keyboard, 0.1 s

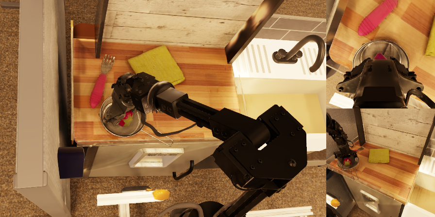R 95 676 256, -1 100 2, 81 0 59, 34. Camera 704, 24 90 37, 96 -26 0

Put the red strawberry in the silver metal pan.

> f1 x3
